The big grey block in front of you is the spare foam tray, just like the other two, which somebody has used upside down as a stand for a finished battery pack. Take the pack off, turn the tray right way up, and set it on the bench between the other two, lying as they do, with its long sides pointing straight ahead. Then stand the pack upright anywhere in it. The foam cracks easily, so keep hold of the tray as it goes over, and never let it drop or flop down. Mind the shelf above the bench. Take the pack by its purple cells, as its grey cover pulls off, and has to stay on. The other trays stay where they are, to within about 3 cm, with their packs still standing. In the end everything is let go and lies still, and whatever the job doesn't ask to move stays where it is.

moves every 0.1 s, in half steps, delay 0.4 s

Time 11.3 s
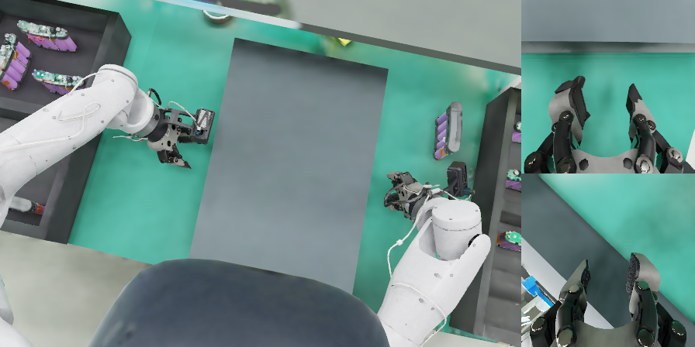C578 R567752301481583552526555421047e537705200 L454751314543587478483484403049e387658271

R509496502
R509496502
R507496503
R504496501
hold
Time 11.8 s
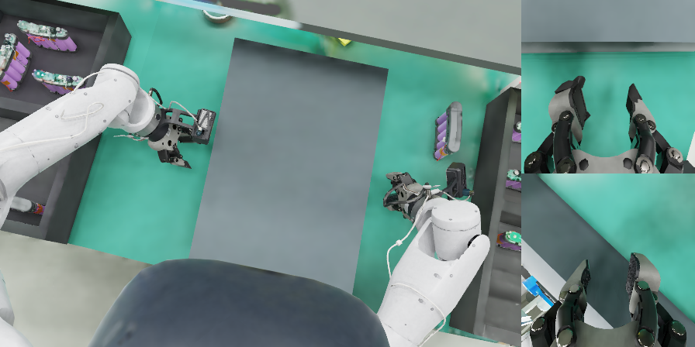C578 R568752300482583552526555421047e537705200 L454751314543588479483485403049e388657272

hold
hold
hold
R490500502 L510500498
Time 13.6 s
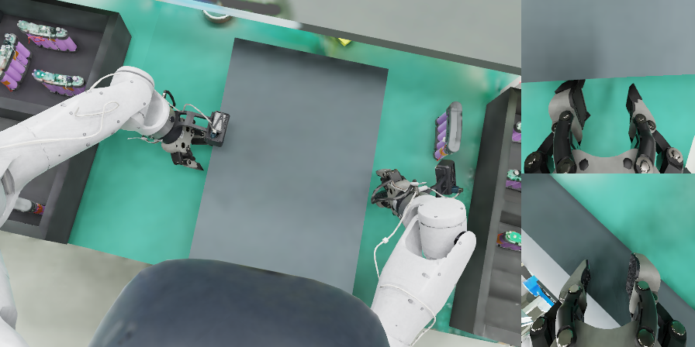C578 R562751302482583553526556421047e534705199 L461751313544587479483485403049e391655275

hold
hold
hold
hold
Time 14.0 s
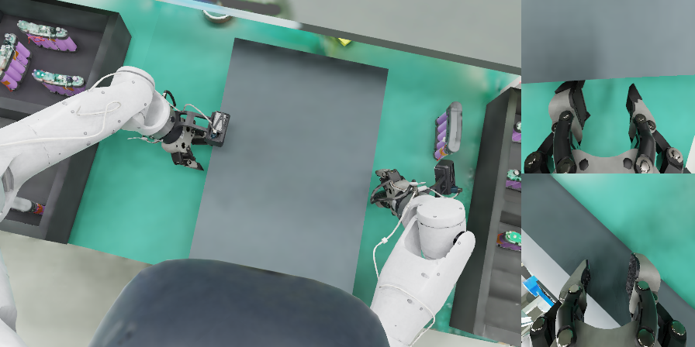C578 R562751302482583553526556421047e534705199 L461751313543588479483485403049e392653276

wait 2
R496500501 L504500499
R490498502 L506500499
R488498503 L508500498
R490500502 L510500498
R492500502 L514500497e510486510
R492500502 L515498495e511482512
R494498501 L513496495
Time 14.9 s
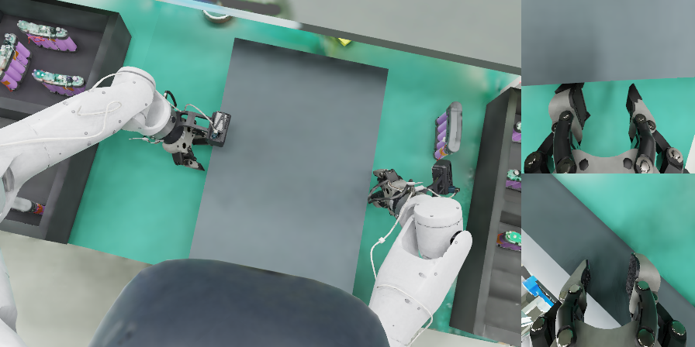C578 R560752302482583553526556421047e533705199 L462751313543588479483485403049e392653277

R494498501 L511496496
R494498501 L513496495
R494498501 L513496495
R494498501 L513496495
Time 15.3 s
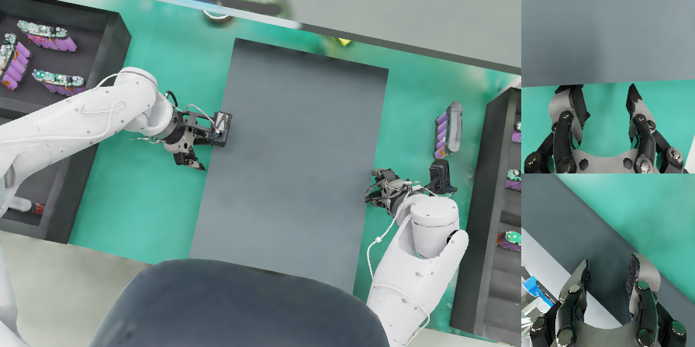C578 R559752302483583553526555421047e532705199 L462751313542588479484485402049e393651278

R494498501 L511496496
R494498501 L511496496
R494500501 L511496496
R494500501 L511496496
R494500501 L511496496
R496500501 L511496496
R496500501 L511496496
R494500501 L511496496
R491498508500496500500 L514494489498496498500
R489494515500494500500 L516492480496492501500
R487492534500488498500 L514488462494484501500
R484490548500482498500 L513486446490478502500
R481488563501474496500 L516486429486472503500
R478488570501472496500 L521486424484466503500
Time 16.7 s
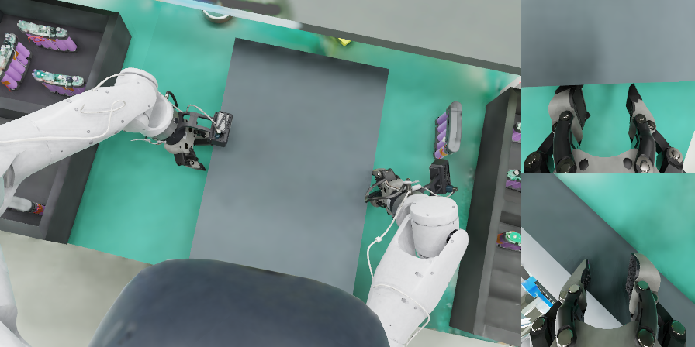C578 R560752304483584552528554421047e534704202 L462751312541589481490484402049e391650277

R473490573501470496500 L527486416484464501500
R468492572499470496500 L531486418484464499500
R500500500500500500500 L500500500500500500500
R500500500500500500500 L500500500500500500500
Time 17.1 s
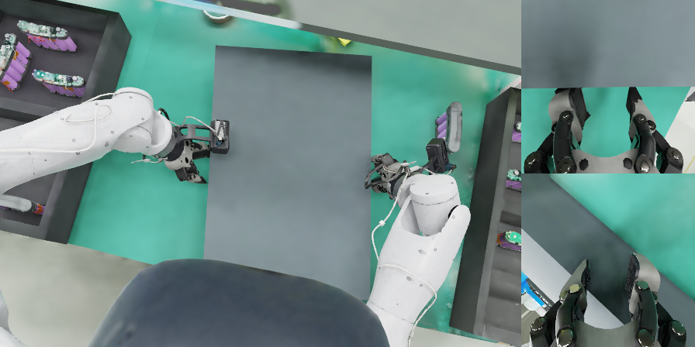C578 R559751314480585549540553425046e539703209 L462751302540590484513477404049e386649274

R494512493498494500500 L494502546506468507500
R497498503 L499494506500492500500
L502496508
L502496508
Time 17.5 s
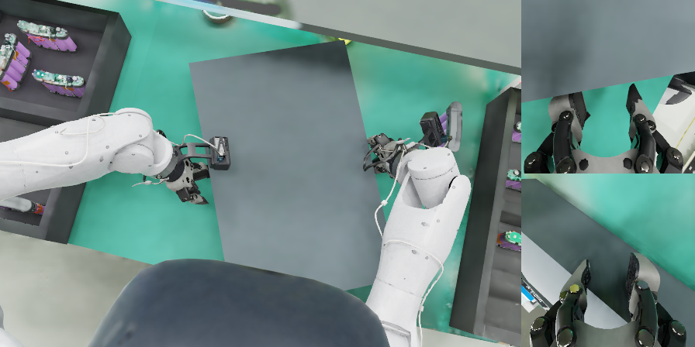C578 R557751319478586547547551428046e543701216 L462752299539591486525475406048e383649272

L504496507
R505504505 L502490479502502498500
R508506510500502502500 L502486451
R506504527 L508490431499506496500
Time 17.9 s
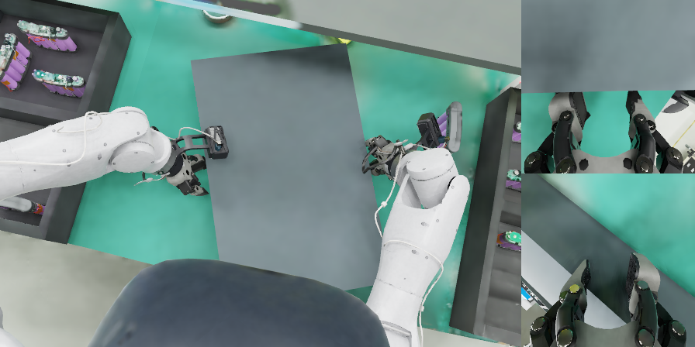C578 R557751320477586546549551429046e544701216 L461752298539591487528475407048e382648271

R504502540 L510498422497508497500
R501498535 L505502438
R498498537 L507504435
R493500544500504500500 L508506433500502500500
R494498530 L505506448e488514484
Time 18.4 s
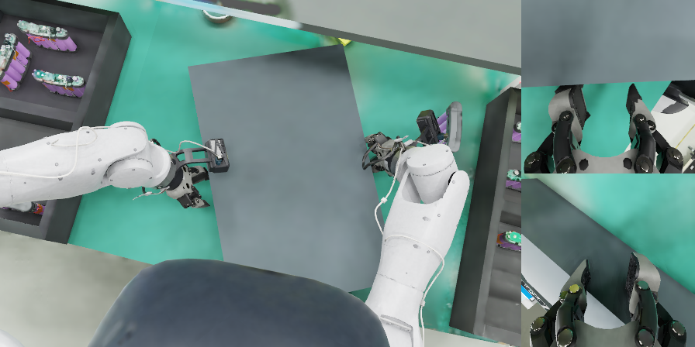C578 R556752324476585546548552429047e544699219 L463749288541590487525475406049e378648269

R490498521e507490515 L509504463496502501500e496516491
R486500521500500500500e508490517 L516502472496498501500
R480498529500492498500 L529500461492492500500
R475498536500488498500 L539498453489488498500
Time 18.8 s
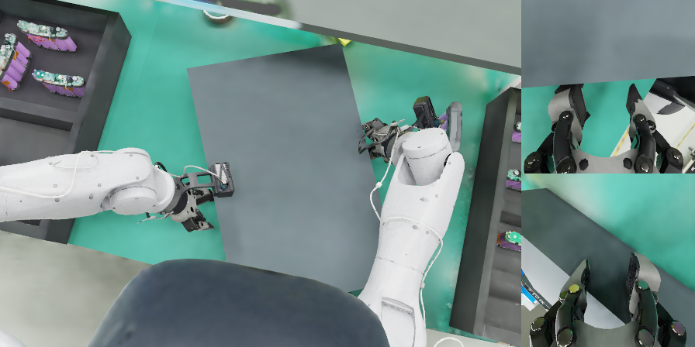C578 R555752331476585547547552429048e544696225 L466749276542590486523475406049e377649267

R468498540500482498500 L547494451487482497500
R460496541499480496500 L551492452485474497500
R452496535499480496500 L555492449485472497500
R500500500500500500500 L500500500500500500500
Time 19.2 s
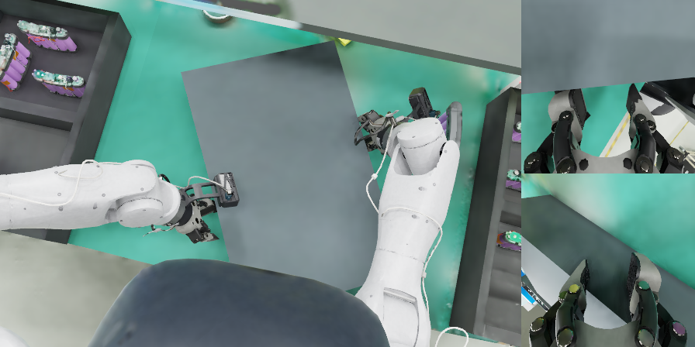C578 R552751336476585546550551431049e546693230 L470750271541590485530471409049e377652267

R500500500500500500500 L500500500500500500500
R500510500 L485510536504476509500
R501502504 L500502498498494502500
R504500501
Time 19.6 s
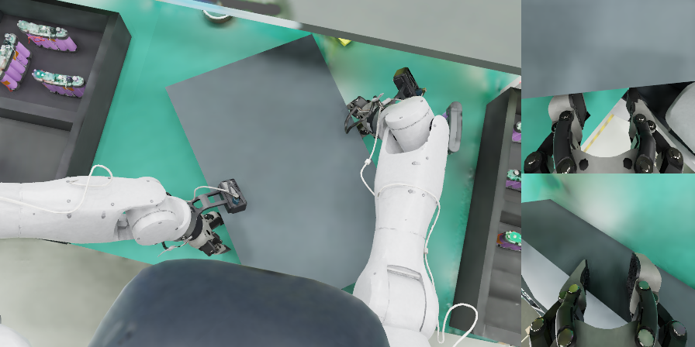C578 R547750342474586544558551436049e547688237 L476749261544587480534463414049e379655267

R504502501
R504502501
R504502501
R507500503 L503498483496500499500
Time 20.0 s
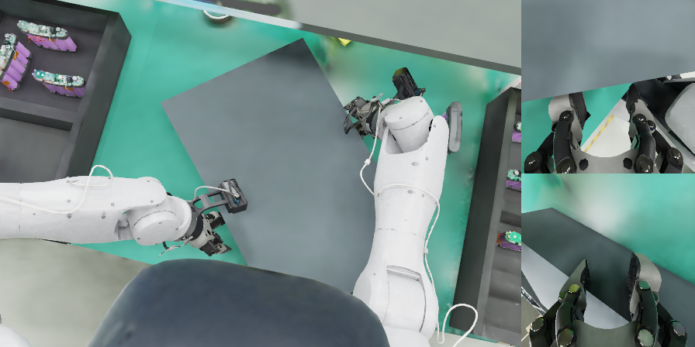C578 R547751342474586543559550437049e547688236 L474750266542590486545467417049e379655267

R511500502 L507496466493498497500
R511500502500498500500 L517498447493498497500
R511500502 L523502438494498499500
R511498504 L517504453
R509498504 L516504462494500499500
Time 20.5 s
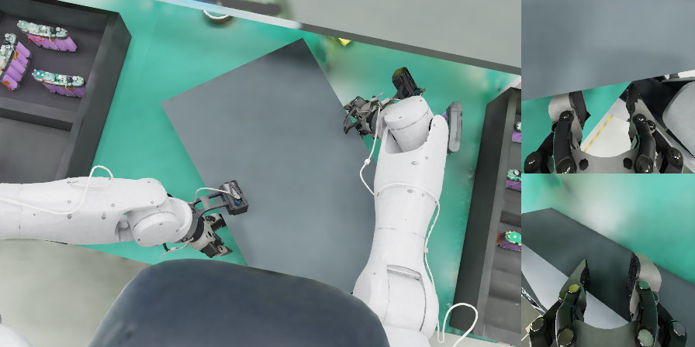C578 R547751342474586543559550437049e547688237 L475749263543589485544464418049e379656266

R509498502502500500500 L522504460494498499500
R506500501 L522502469
R508502500 L516502488
R502500500500500498500 L512502499
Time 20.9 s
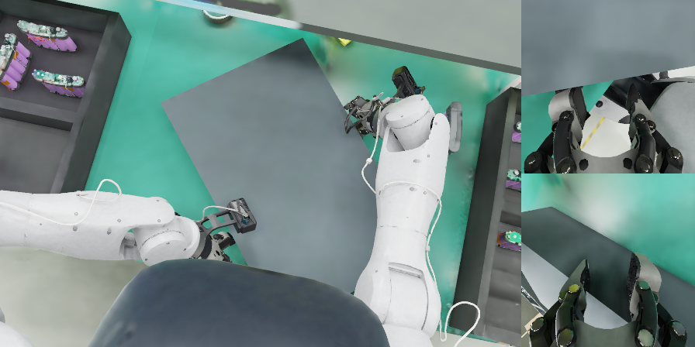C578 R547751342473586543560550438049e547687237 L480749254545588482545461420049e381658266

R496496499 L516498501498496500500
R487492505500494498500 L519494494496492501500e507518492
R477492509502490498500 L524492489496488499500e506522491
R466492511502488498500 L531490481493486497500
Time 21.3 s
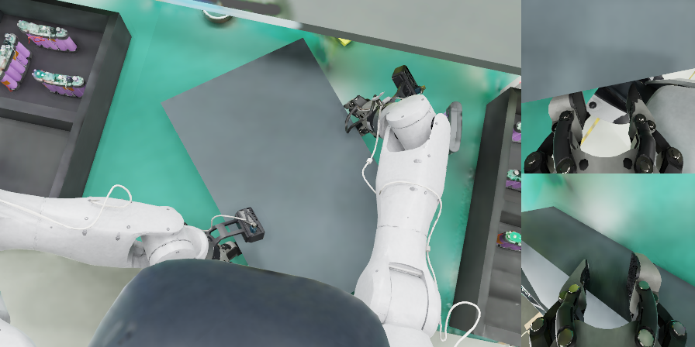C578 R547751342473586543560550438049e547687238 L484749250545587480545459421049e384661267

R459492511500488500500 L532490479493486497500
R457494509500488500500 L535494480493484497500
R457496507502486498500 L535494482493484497500
R456498505502486498500 L534496485495484497500
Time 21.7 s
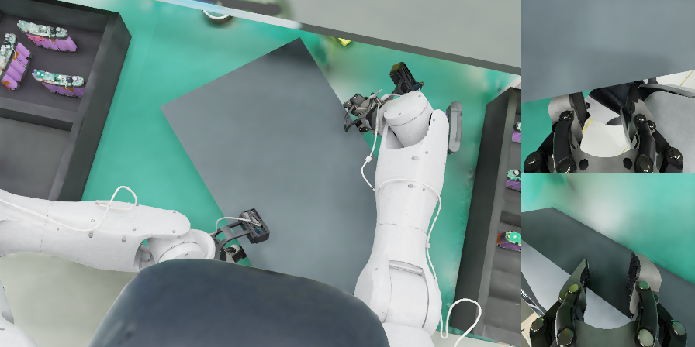C578 R545750343473587542564549441049e547686239 L488748247545587480552456427049e385665266

R456498505500488500500 L534496487495482495500
R453498502500486500500 L536496486495482495500
R453498502500486498500 L534496489495484495500
R453500500500486498500 L535496491495484495500
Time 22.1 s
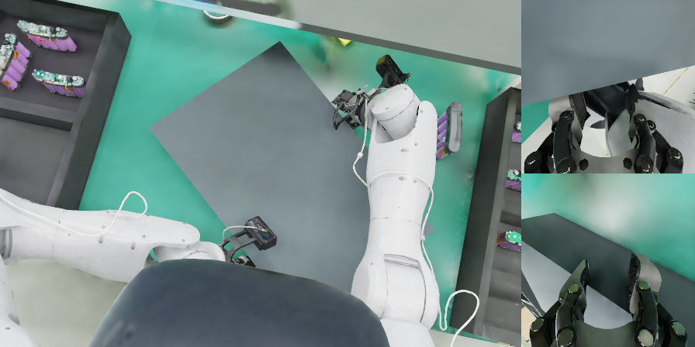C578 R539749345472587541570548447049e545683241 L494748242548586480559452436049e388670264

R453500500502486500500 L532498495495482497500
R455500499502488498500 L534498497495482495500
R454500497500488498500 L535498499495482495500e510532471
R450500496500486500500 L533498501495482497500
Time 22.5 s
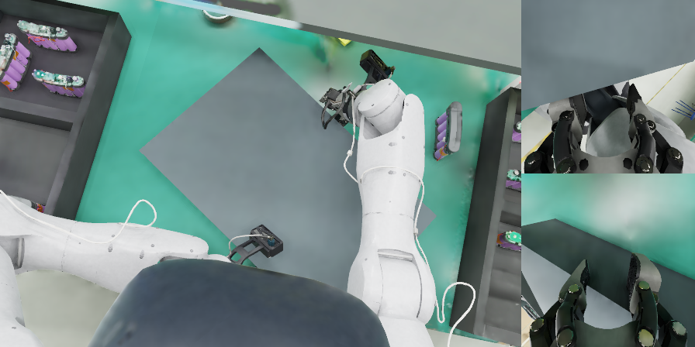C578 R531749346470587539575547453049e543682243 L500747237552583481565447446049e391675261

R450500496500486500500 L533498503497482495500
R452502496500488498500 L534498505497482495500
R452502494500488498500 L532500507497482495500
R452500494500486498500 L533500511497482495500
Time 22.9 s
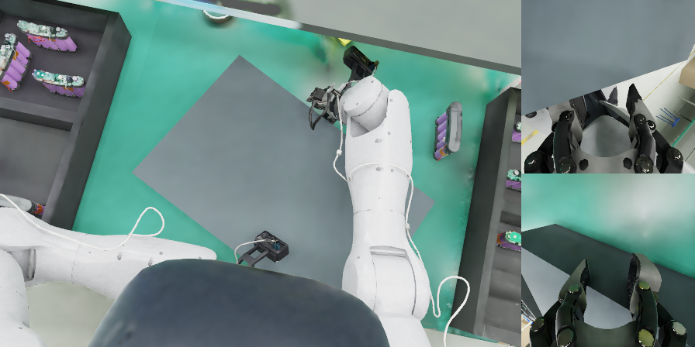C578 R524748347469587538579546460049e541680244 L506747234556581482570443457049e393681256

R454500494500486500500 L534502513497482497500
R454500494500486500500 L534500517499482494500
R454502494500488498500 L533500520499482494500
R458502493500488498500 L529502522499482496500
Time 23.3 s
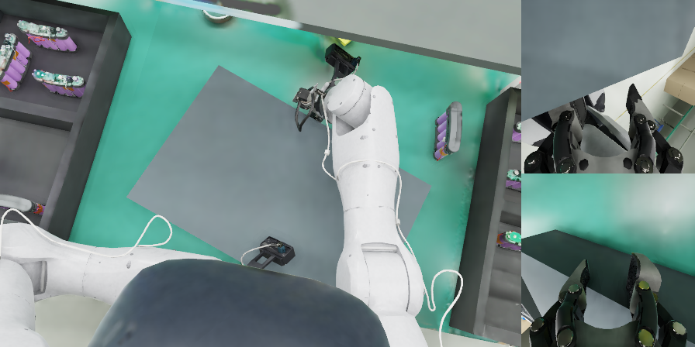C578 R516748347468588536583544467048e538679245 L513746232561578484572438468049e396686251

R464502493500488500500e499494504 L526502525499484496500
R472502494500492500500e503494503 L520502524501486496500
R485506495499492496500 L516504525503488497500
R487508495500494498500 L514506526504490499500
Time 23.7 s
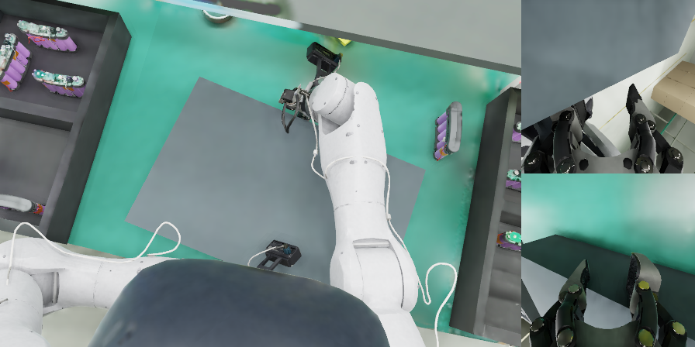C578 R508748347466588534586543474048e536677247 L520746231565575488572434478049e400690246

R482506494498494500500 L511506524502490500500
R480506492498494500500 L509506525502490500500
R484506493 L505506523504492499500
R482508494498494500500 L505510523504494501500
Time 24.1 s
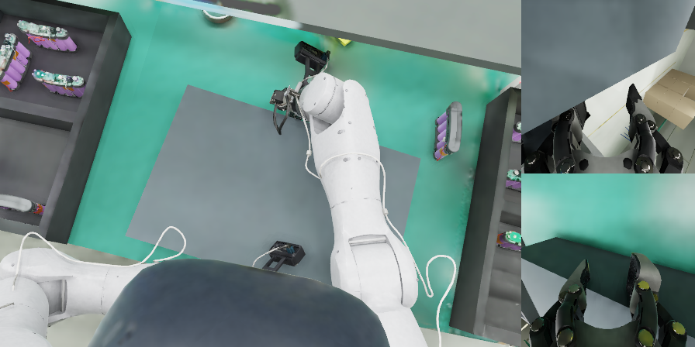C578 R504748347465588534588543479048e536675248 L523746232567574491572432484049e402693242

R482512492498494502500 L505512525504494501500
R486510491 L503510524504494501500
R488508490 L499508523506494501500
R490508490 L497506523506496501500
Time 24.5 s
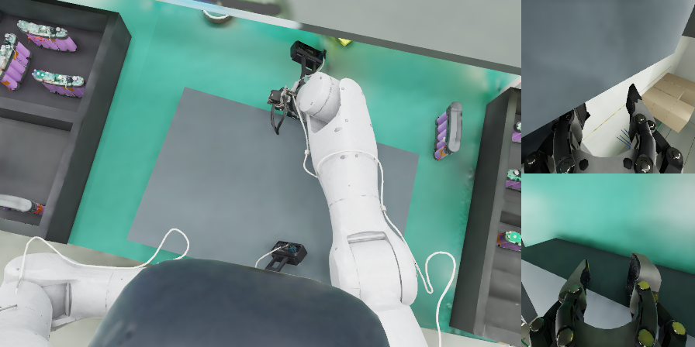C578 R503749347465588533589542481048e535674249 L525746233568573492572432487049e403694241

R490508490 L497506523505496503500
R490508490 L497506523505496503500
R490506490 L497506523
R490506490 L497506523
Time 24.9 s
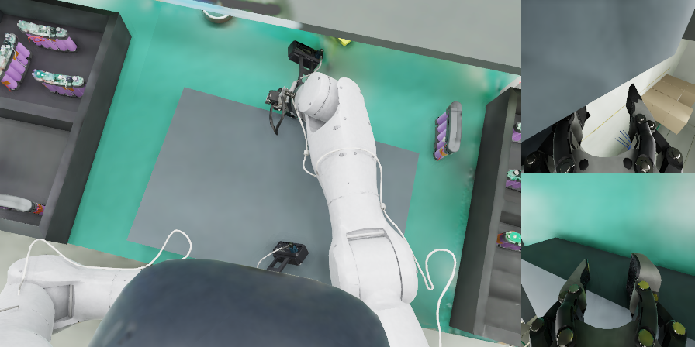C578 R502749347465587533589543482048e535672250 L526747233568573493572431488049e404694240

R490508490 L497506523
R490508490 L497506523
R490506490 L497506523
R490506490 L497506523
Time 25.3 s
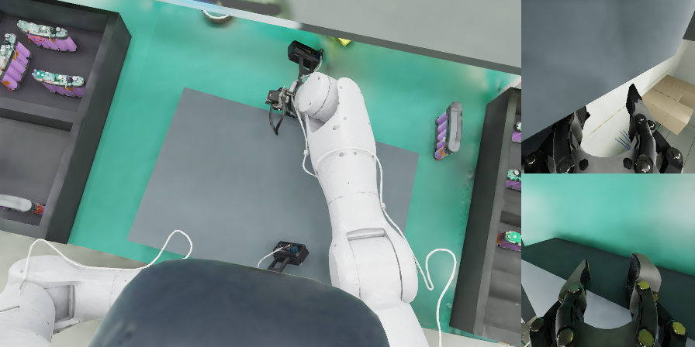C578 R502749347465587533589543482048e535671250 L526747233568573493572432488049e403694240

R490508490 L497506523
R490508490 L497506523
R496504501 L487500515498498502500
R501500514 L477496507491498504500
R515476513505498497500 L466484505491498504500
R524450509513498495500 L462476502495498503500
R537442500525500495500e532622420 L448458507
R546442486527500494500 L435442512
R561456462514498497500 L424442527498500502500
R574472443500500502500 L420450536497502503500
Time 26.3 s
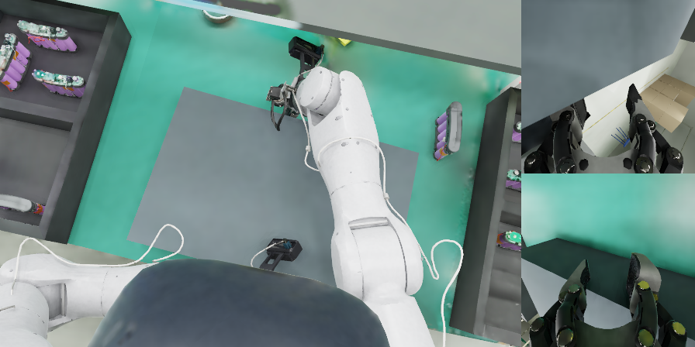C578 R505742349465586537589543486048e537674248 L520742234567574490573433493049e397691241

R588486432489502504500 L409476562497504507500
R592492425481500508500 L401496581496504509500
R596494424481500508500 L395506594496502511500
R598494424481500506500e582508462 L395508594494504511500
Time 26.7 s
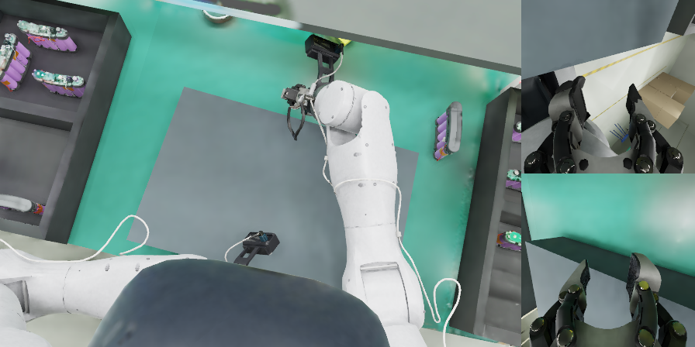C578 R515734343465583543590543490048e544687237 L507731238566574488574433494049e386684243

R595496420479500507500e612492460 L393510594494504511500
R604498421480500504500 L394510596496502511500
R608498420480500502500 L393508594494502511500
R606496420478500503500e627442454 L393508594494502509500
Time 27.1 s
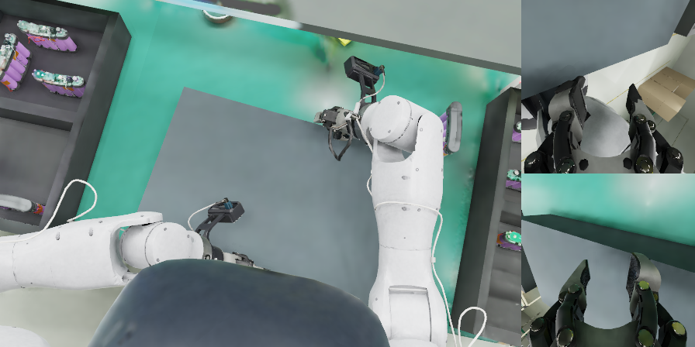C578 R533732324456586528585549483048e561690228 L485730256561576480577436494049e372667248

R605500418478498501500 L394506596494502509500
R609504417480498500500 L393506592494502511500
R597510418480500502500 L395506594494502511500
R593516419480500502500 L395506592494502509500e509502514
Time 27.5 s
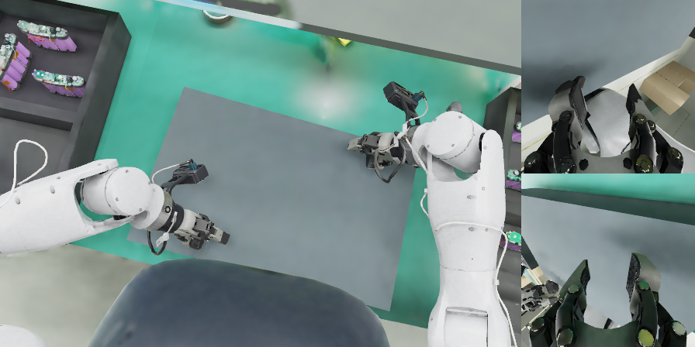C578 R548731309450585516582552477048e580685220 L468730271557578474579439493049e367658250

R586522416482500504500 L397506592494502509500e517508521
R586524416482500502500 L400506589492502510500
R575536421482500502500 L413520588494500509500
R568544428484500501500 L424534584495500507500
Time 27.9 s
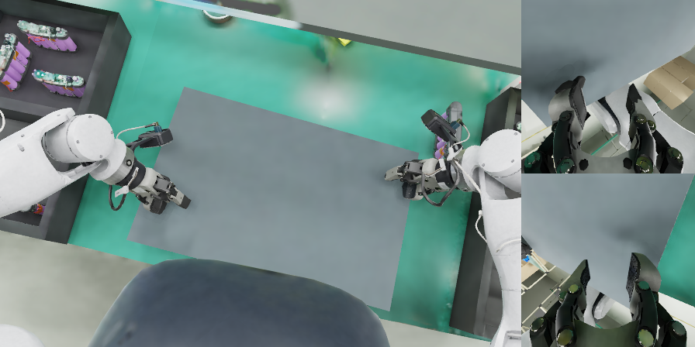C578 R566732293446584503580552471048e596674212 L447731289551580468583444493049e367654253

R541558450488500503500 L449560566
R518568472492502502500 L471576555
R495574487e489510517 L489582527
R488576492e488510521 L498580511e558524531
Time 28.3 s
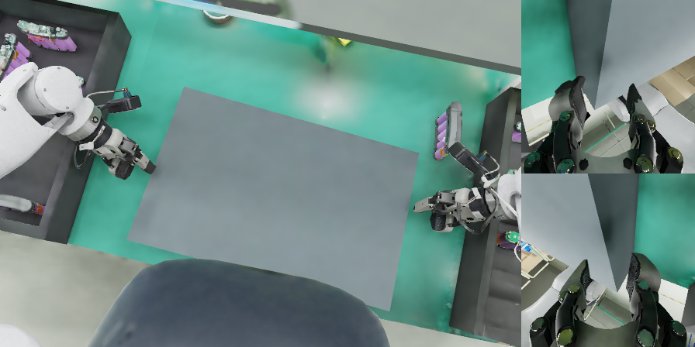C578 R580738277444582493579551466048e602668207 L429735306546580462585448493049e374657260

R493554495 L500562500e541514522
R492536500 L497542497
R496518501 L496520499
R497508497 L495508497
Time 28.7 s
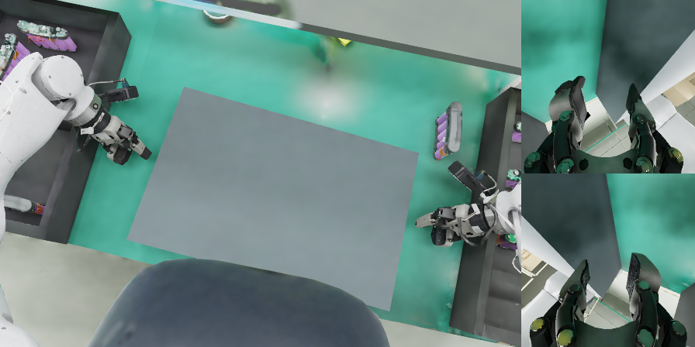C578 R582753273443582491578551464048e602669208 L427750314547580463585447493049e386664267

L491504498
L491504498
L491502498
L493502497
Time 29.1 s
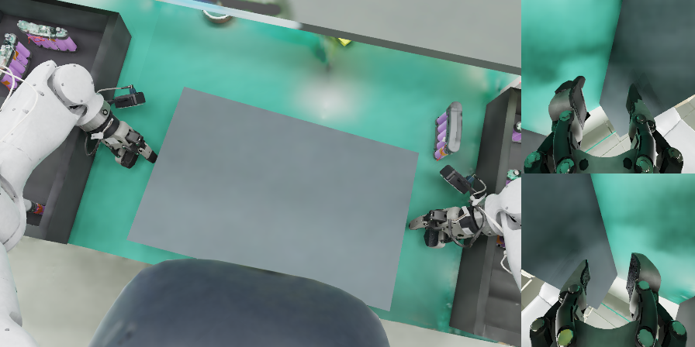C578 R581757273443581490578551463048e600670210 L428755314546580463585448494049e391665269

L493502497
L494502499
L496500499
hold
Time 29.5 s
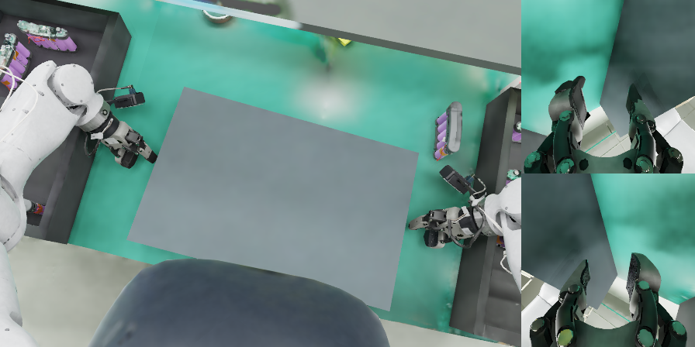C578 R581757273443581490578551463048e600670210 L428755314546580463585448494049e391665269

hold
hold
hold
R490500502502498498500 L510498498
